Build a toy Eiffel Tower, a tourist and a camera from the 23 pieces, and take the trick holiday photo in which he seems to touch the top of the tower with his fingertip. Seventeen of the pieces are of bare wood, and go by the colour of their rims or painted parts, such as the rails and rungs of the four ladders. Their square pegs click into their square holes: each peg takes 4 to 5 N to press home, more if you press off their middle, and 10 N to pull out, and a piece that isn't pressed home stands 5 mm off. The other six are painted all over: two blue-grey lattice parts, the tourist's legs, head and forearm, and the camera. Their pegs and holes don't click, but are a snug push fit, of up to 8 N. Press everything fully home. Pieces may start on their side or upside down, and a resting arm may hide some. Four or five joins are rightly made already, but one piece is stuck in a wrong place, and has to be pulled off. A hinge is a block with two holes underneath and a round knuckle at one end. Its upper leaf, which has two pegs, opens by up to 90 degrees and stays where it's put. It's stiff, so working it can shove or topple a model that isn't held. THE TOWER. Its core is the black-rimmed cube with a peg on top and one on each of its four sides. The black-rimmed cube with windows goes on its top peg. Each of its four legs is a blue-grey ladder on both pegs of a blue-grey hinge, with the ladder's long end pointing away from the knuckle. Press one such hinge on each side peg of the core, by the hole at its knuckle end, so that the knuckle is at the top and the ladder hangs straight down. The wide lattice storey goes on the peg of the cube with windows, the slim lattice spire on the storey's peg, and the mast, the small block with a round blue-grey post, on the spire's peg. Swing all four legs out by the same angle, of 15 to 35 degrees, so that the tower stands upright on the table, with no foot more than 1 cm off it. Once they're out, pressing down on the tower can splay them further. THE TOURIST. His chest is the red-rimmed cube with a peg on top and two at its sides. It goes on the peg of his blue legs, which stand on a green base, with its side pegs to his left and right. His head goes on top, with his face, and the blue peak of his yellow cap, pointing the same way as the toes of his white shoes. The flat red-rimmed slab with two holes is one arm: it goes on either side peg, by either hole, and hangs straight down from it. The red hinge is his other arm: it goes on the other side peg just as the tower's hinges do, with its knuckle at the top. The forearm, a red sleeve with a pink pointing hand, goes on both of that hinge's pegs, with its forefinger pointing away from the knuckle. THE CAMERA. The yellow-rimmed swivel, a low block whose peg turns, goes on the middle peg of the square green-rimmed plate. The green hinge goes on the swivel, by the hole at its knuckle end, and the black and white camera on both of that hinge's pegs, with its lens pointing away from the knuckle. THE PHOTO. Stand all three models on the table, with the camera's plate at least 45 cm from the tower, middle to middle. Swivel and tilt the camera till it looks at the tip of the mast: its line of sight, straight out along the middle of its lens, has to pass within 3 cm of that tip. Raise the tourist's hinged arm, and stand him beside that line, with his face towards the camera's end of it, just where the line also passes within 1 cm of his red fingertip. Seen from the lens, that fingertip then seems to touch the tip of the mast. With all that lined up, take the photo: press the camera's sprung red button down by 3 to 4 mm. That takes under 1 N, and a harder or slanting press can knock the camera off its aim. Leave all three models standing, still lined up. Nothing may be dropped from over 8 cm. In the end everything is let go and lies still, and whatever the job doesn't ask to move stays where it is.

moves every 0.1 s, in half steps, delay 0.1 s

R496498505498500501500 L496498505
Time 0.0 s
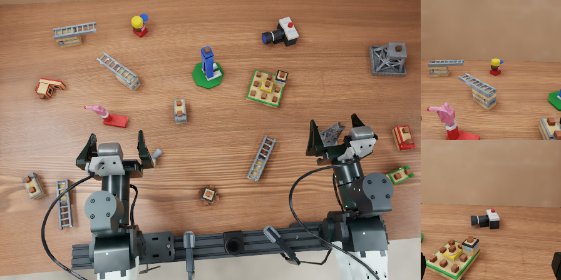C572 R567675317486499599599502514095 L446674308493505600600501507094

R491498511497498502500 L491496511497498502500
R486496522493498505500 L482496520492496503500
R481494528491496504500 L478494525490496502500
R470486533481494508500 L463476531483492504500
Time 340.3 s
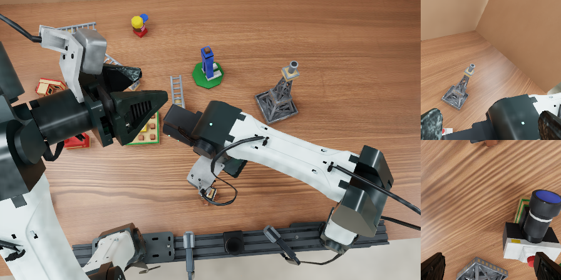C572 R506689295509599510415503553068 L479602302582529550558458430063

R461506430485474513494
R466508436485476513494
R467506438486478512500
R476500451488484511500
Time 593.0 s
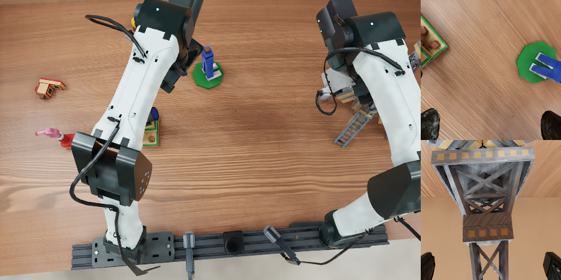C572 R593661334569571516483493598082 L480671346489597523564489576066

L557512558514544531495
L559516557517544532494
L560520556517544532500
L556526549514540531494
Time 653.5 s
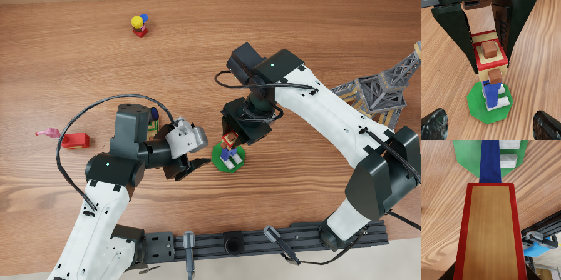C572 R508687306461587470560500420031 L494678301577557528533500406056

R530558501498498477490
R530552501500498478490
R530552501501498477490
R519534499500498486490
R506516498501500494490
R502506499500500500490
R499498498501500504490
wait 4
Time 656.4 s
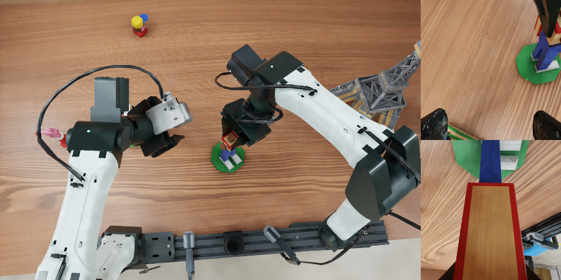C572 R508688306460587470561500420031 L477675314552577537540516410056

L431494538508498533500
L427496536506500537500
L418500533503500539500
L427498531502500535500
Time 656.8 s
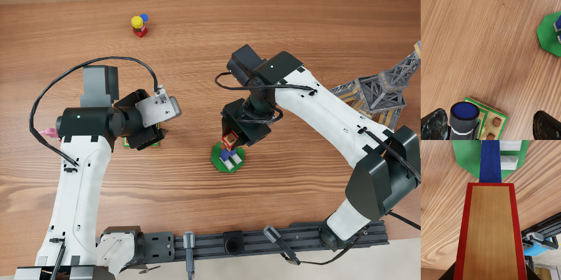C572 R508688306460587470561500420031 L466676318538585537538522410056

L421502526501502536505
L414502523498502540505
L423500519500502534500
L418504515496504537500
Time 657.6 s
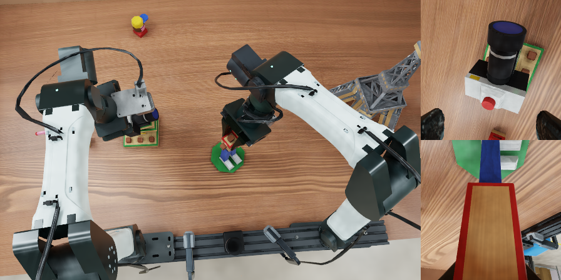C572 R508688306460587470561500420031 L445680322511595529529525407061

L417506504488506532500
L417510499487508534500
L409512495482510534500
L419510495484508530500
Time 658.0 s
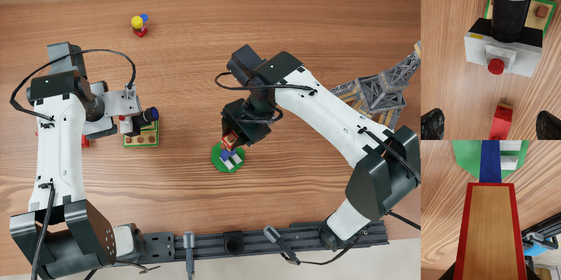C572 R508688306460587470561500420031 L433683322498598521522521405061

L416514490482510530500
L412514485477512530500
L420512487479510526500
L424518485478510525500
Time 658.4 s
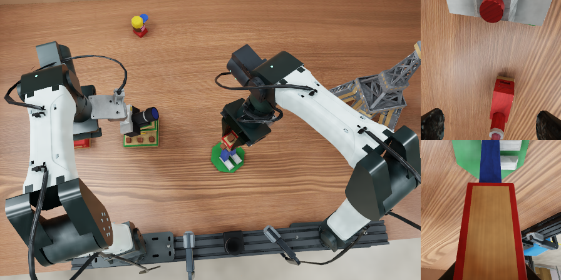C572 R508688306460587470561500420031 L422688320487599510516512402061

L429516486480510524500
L430518487480510521500
L444510493485508517500
L454512497490506514500
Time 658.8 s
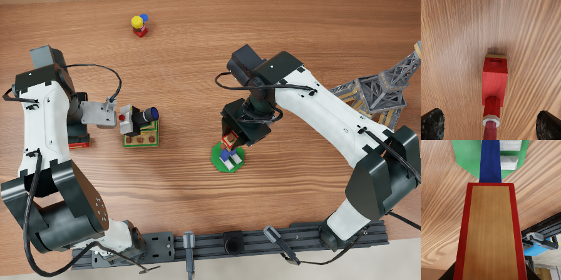C572 R508688306460587470561500420031 L415692317480598501512503401061

L463512499494504512500
L466516497494502509500
L473518492493502507500
L476522487492502506500
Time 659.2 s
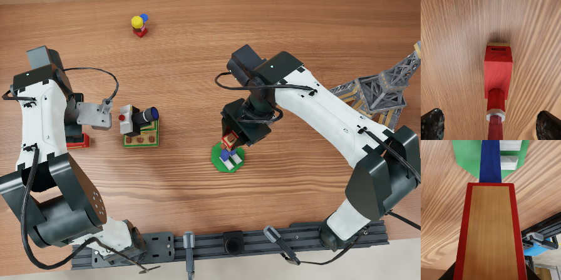C572 R508688306460587470561500420031 L411693318476597501510504401061

L480522485491500504500
L483522485491500504500
L484524487492500503500
L484524487492500503500
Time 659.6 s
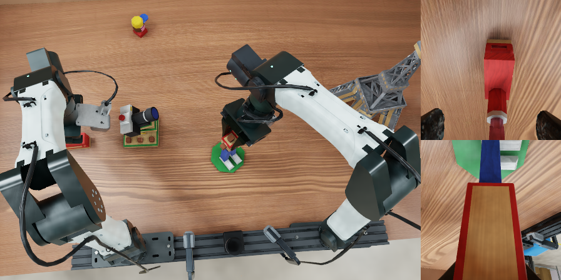C572 R508688306460587470561500420031 L410696318476597501509503400061

L485520486492500503500
L488514486494500502500
L488510486494498502500
L489508488494498502500
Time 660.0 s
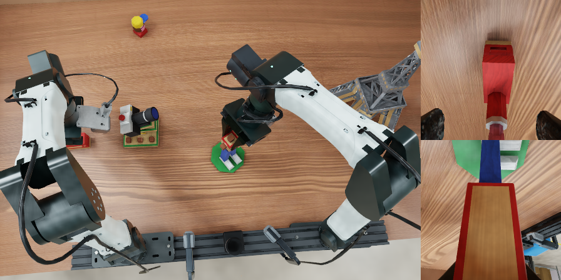C572 R508688306460587470561500420031 L410697318475597500508502400061

L488508489495498503500
L489508488494498502500
L489508488494498502500
L489508488494498502500
L489508488494498502500
L489508488494498502500
L490506490
L494504492
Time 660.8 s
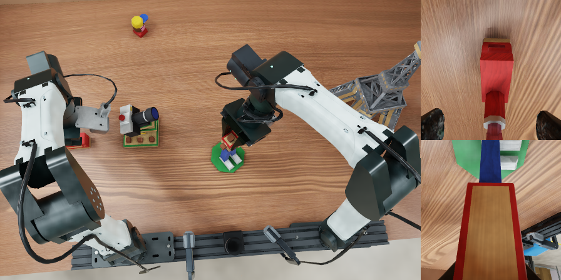C572 R508688306460587470561500420031 L409698317475597499509501400061

L498504494
L499502496
L499502496
hold
L501502497
L501502497
L501502497
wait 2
L496516498
L493528497
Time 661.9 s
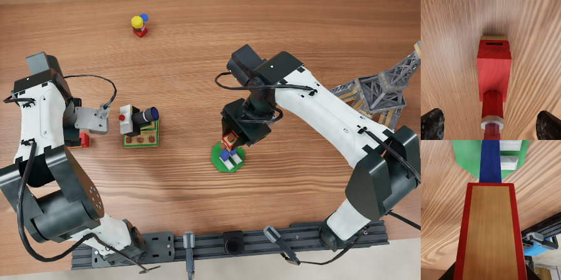C572 R508688306460587470561500420031 L408698317475597498509500400061

L491540497
L492540498
L494528499501502497500
L496522501
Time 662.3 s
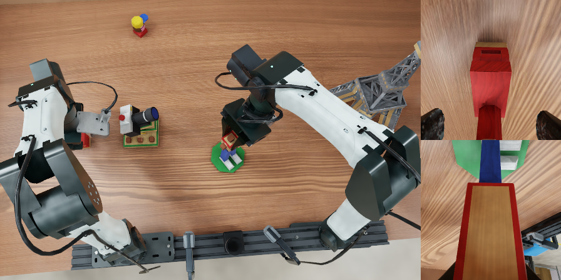C572 R508688306460587470561500420031 L407705316475597497509499400061

L495518503
L496520505
L497520502
L499516503
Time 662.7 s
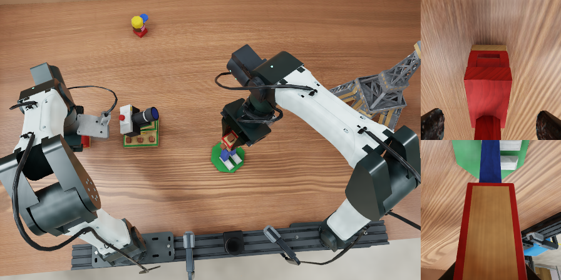C572 R508688306460587470561500420031 L406708316475597497509499400061

L499514503
L499514506
L499510506
L499506506
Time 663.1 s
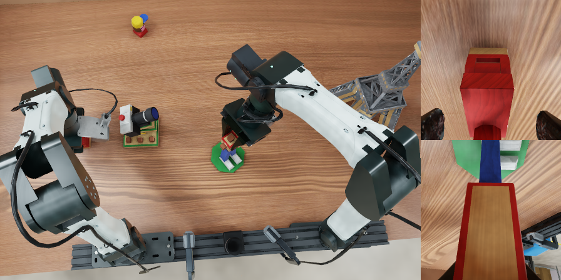C572 R508688306460587470561500420031 L405710315475597496509499400061

L501502504
L500502507
L500500507
L500500507
L502500506
L500500507
L500500507
L500500507
L500500507
L502500506
L502500506
L502500503
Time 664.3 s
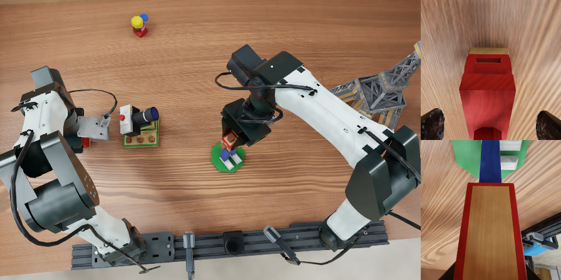C572 R508688306460587470561500420031 L405710316475597497509499400061

L502500503
L502500503
L502500503
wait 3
L501500502502500499460
L501500502500500500460
L501500502500500500476
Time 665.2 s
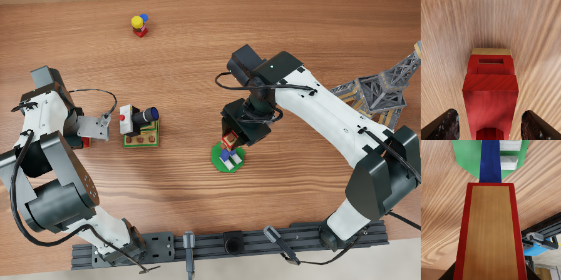C572 R508688306460587470561500420031 L405710316475597498509500400031

L500500500500500500486
L502500499500500500486
L502500499500500500486
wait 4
R501484497 L498474504504500502490
R501468494497500499490 L494448509505500504490
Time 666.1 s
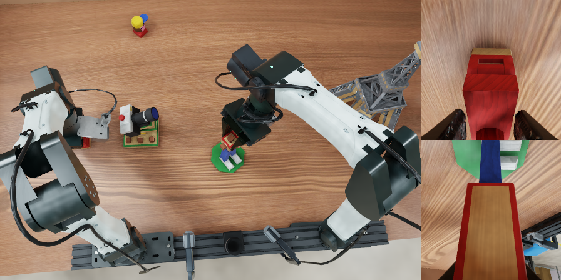C572 R509687305462587469561498421031 L405710315476597497509499400031

R502442499499500503490 L491420511508500504490
R495422513507500510490 L484394523513500508490
R490430521514498520490 L486380544526502516490
R496448522515496526490 L495380552533504519490
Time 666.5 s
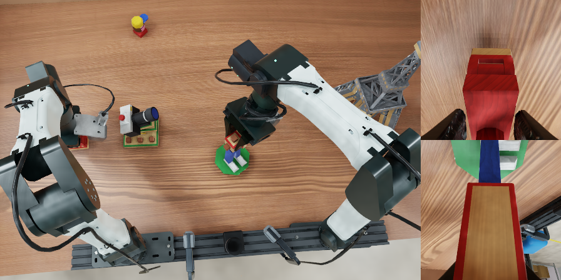C572 R510680305462587469561498421031 L405701316475597498509500400031

R498460518514494527490 L504392548531504520490
R497456517517492535490 L525398543535504519490
R493452515520488540490 L540400540540502519490
R493460505513490533490 L529420528532500514490
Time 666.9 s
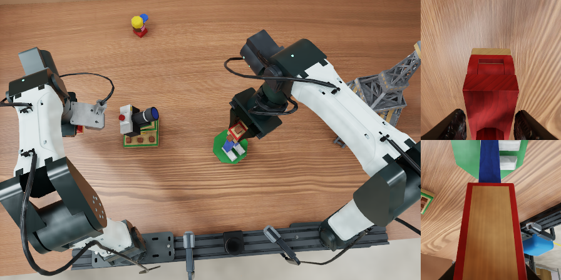C572 R512676308453585477561513422031 L409688322469594514504516401031

R492462503513488530490 L536432517532498507490
R492464506514488531490 L546442514531498503490
R493464507514490531490 L549440515533498502490
R495458506518488534490 L558432513538500498490
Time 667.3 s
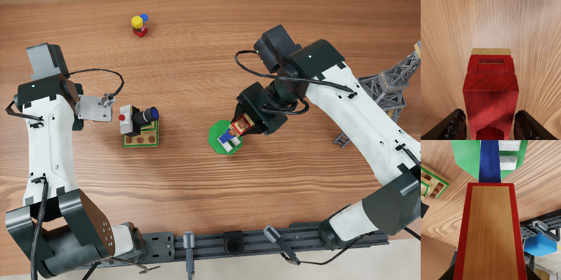C572 R513672310444581482562526425031 L416680325467590528501530405031

R495456506519486535490 L565432509540500494490
R493460505517488532490 L558444506534500493490
R493458505520486532490 L563442503536500489490
R493454505523486533490 L568444497538500488490
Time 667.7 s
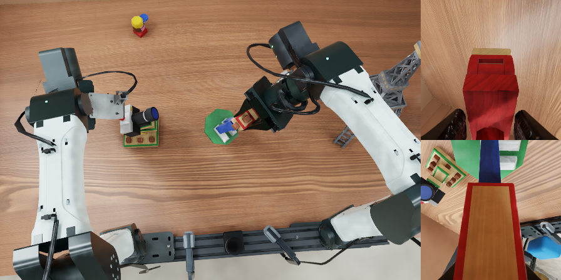C572 R514667312435575489560542432031 L426672326470583546499548412031

R493460505519488528490 L558452496533500487490
R492458503520486530490 L560448492535498483490
R492456503523486530490 L564452487535498481490
R491462501518488526490 L555460488527500483490
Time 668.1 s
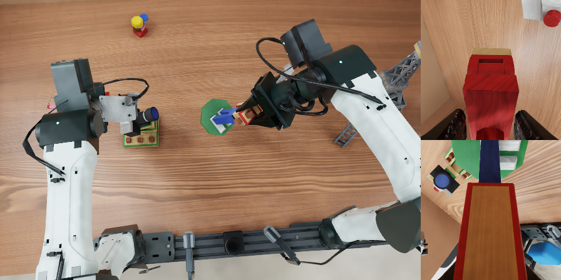C572 R515663314428570494558554439031 L436666324476577559500561421031

R475460481515488521490 L557456485530500480490
R457460462510488518490 L565458482532500476490
R461466464506490515490 L555466484527500479490
R467474467499494513490 L557462480529500475490
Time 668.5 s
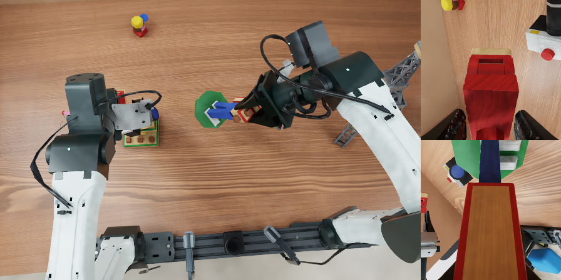C572 R511659312425566497557561445031 L444662321483570569503570429031

R476484475497496509490 L563464476528502471490
R479488480496496508490 L575464465529504465490
R484486484497496507490 L576460462531502461490
R489486491500496507490 L575466460528502456490
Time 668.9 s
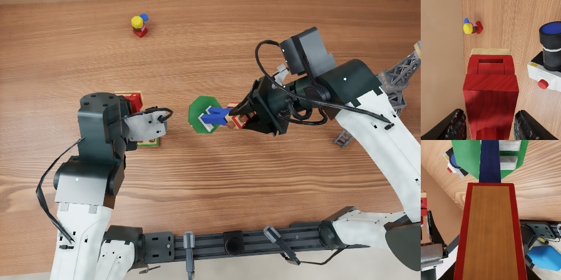C572 R510659310425566496556561444031 L457658316498560580511580440031

R487486492501496509490 L571470458524502454490
R487486492501496509490 L568476458521502454490
R489486491500496507490 L568478458517502451490
R489486491500496507490 L565482457515500451490
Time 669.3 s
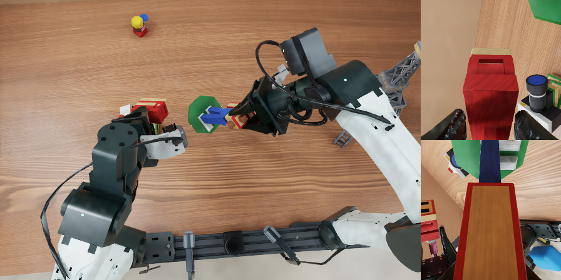C572 R510659310424565496556561444031 L469656309516550585522582447031

R489486491500494507490 L561482458512498450490
R489486491500494507490 L555484457511496449490
R489486491502494506490 L549484459510496447490
R489486491502494506490 L543488463506494449490
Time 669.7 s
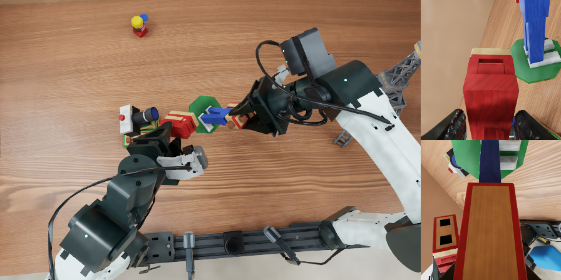C572 R510659310424565496556561444031 L483656301535540585536578448031

R487486492502494506490 L533490470504492456490
R487486492500494507490 L521490478501490463490
R490486492500494507490 L514490488501488470490
R490486492502494506490 L510488493502486474490
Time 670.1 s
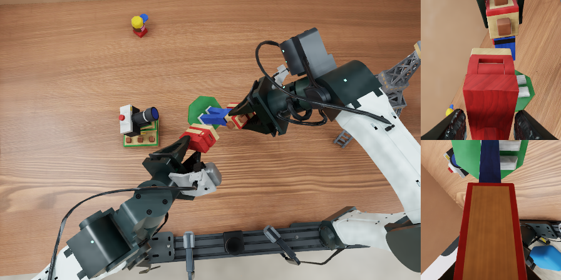C572 R510659310424565496556561444031 L491658295544534583546571447031

R490486492502494506490 L507490495502488479490
R488486494502496506490 L504492499500488483490
R488486494502494506490 L503492501501490484490
R490486492500494507490 L503490501501490487490
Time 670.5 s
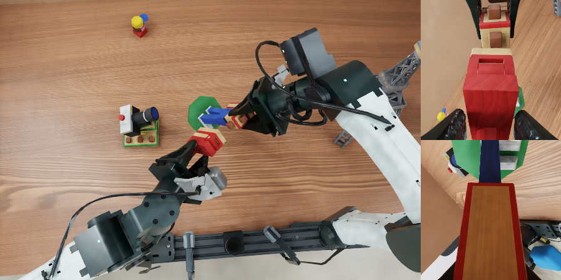C572 R510659310425565496556561444031 L494658294546530583552567447031

R488486494500494507490 L502492499500492490490
R488486494502494506490 L504492499502492489490
R488486494502494506490 L504492499502494489490
R488486494500494507490 L500492500500492490490
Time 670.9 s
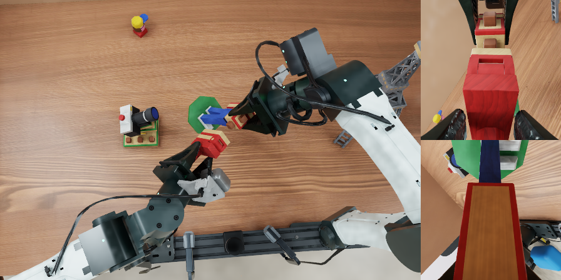C572 R510659310425565496556561444031 L496659293547529583553566447031

R488486494500494507490 L495490503500492493490
R488486494502494506490 L495488503502492492490
R488486494502494506490 L493488505503492493490
R488486494500494507490 L493488505503492493490
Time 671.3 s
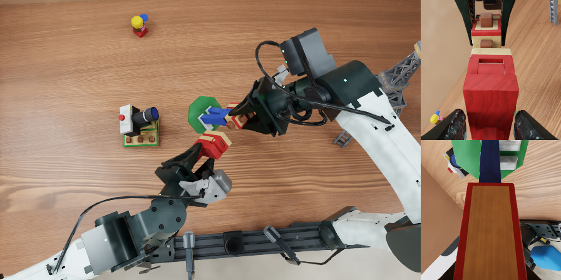C572 R510659310425565496556561444031 L496659293547529583554565447031

R488486494500494507490 L492486503501494494490
R488486494502494506490 L494486502501494494490
R488486494502494506490 L494486502501494494490
R488486494500494507490 L494486502501494494490
R488486494500494507490 L494486502501494494490
R488486494502494506490 L494486502501494494490
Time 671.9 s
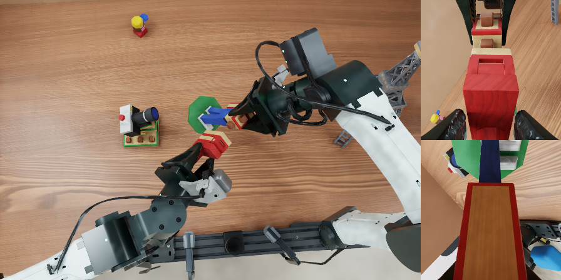C572 R510659310425565496556561444031 L496659293547529584555565447031

R488486494502494506490 L495486503501494494490
R488486494503494508490 L497486502502496496490
R488486494500494507490 L498486501
R490486492500494507490 L498488501
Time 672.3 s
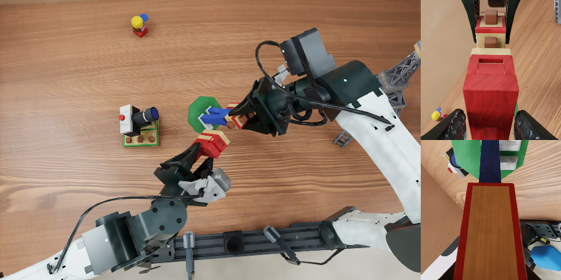C572 R510659310425565496556561444031 L495659293545528585556564448031

R488486494500494507490 L500488500
R491492494501496504490 L500488500
R494498495501496502490 L500486500
R492496491502494503490 L500488500
R486494487502492506490 L500488500
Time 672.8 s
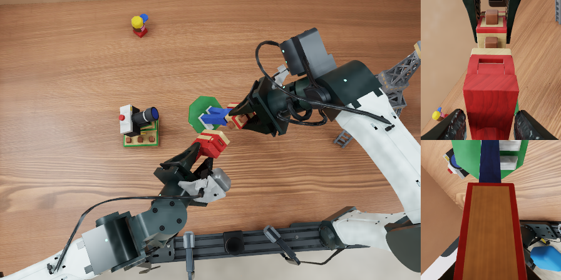C572 R510659310425566497556561444031 L495659293545528585556565449031

R483490485502490506490 L500488500
R481486484503490508490 L500488500
R480484485504488509490 L500488500
R479482483502488510490 L500488500
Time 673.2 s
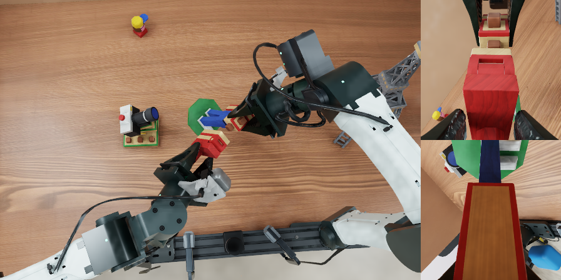C572 R509660308425566495557560444031 L495659293545528585556565449031

R481482486502490510490 L500488500
R482482488502490510490 L500488500
R484482491502492510490 L500490500
R484482491502492510490 L500492500
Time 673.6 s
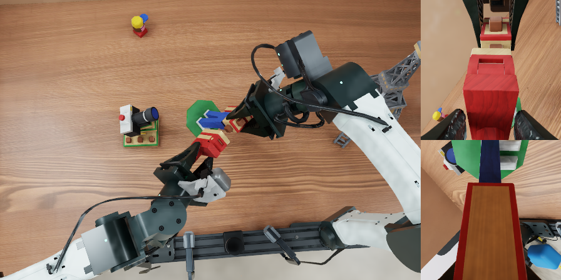C572 R509660308425566495558560445031 L495658293545528585557564449031

R484484491502492510490
R486484490502492510490
R485484489502492510490
R485484489502492510490
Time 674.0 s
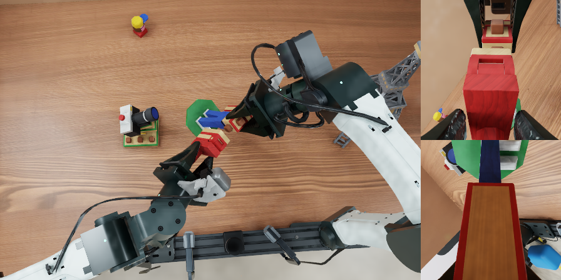C572 R508660308425566495557561445031 L495658293545527585557564449031

R486484487502492510490
R486482487501492509490
R486484487501492509490
R486484490501492509490
R486482490501492509490
R490488492502494506490
R495490496501496504490
R496492498501498502490
R493488497502496503490
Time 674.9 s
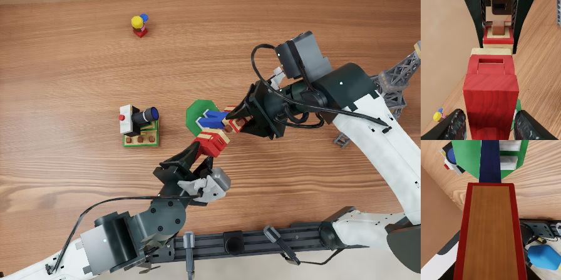C572 R509660308425566495558561445031 L495658293545527585557564449031

R491482497503494505490
R488478496503494508490
R483472497505492511490
R483472497505492511490
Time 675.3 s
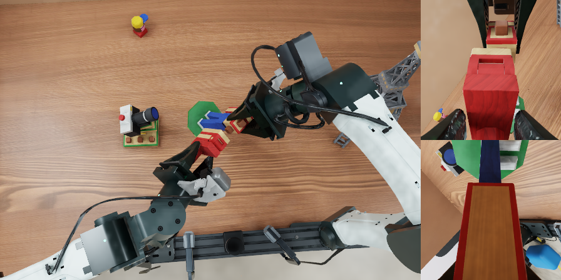C572 R509660308426567495558560445031 L495658293545527585557564449031

R483472497505492511490
R483472497505492511490
R484472499505492511490
R484472499505492511490
R484476499504492509490
R486478497504492509490
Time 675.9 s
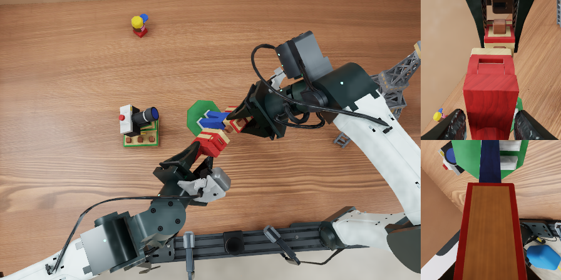C572 R509659308426567495558561446031 L495658293545527585557564449031

R486480497504494509490
R486480497503494508490
R486480497503494508490
R486480497503494508490
R486480497503494508490
R486480497503494508490
R486480497503494508490
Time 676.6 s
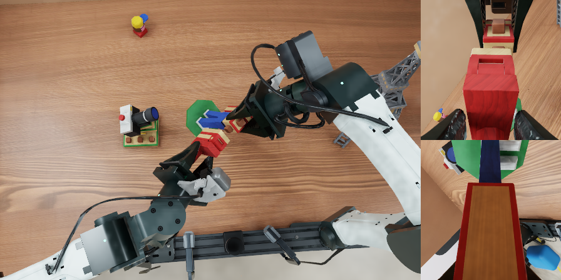C572 R508659308425566495558561447031 L495658293545527585557564449031

R489486498502496506490
R493492500501496504490
R496498501
R497498502
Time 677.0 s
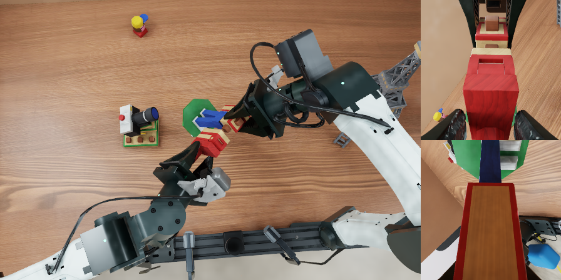C572 R507657307424564494557563448031 L495658293545527585557564449031

hold
hold
hold
hold
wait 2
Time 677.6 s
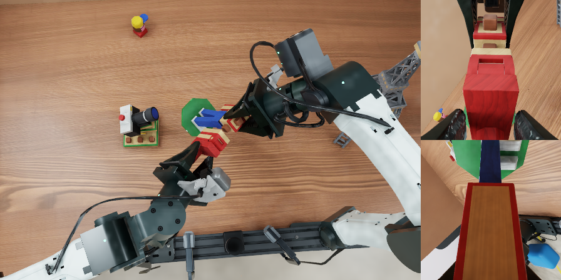C572 R507657307423564494557564449031 L495658293545527585557564449031

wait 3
R498500497
R494500492500498500490
R492500488
R491502484498496501490
